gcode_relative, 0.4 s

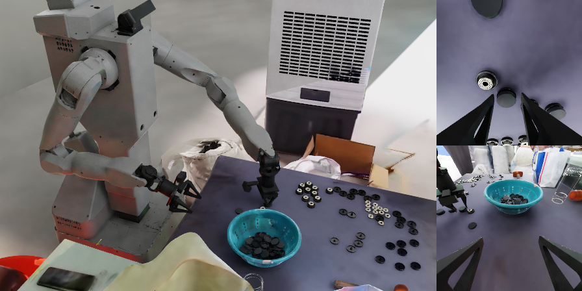R 440 -246 131, 93 -1 -37, -1 -100 1, 89. L 669 -11 22, -1 -1 -100, -52 85 -1, 44. Camera 973 -1455 1304, -28 78 -56, 94 34 0

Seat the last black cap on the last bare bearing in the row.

T2 G91 G1 X-58.6 Y-49.4 Z17.5 A0.3 B0.5 C0.6 S45.5
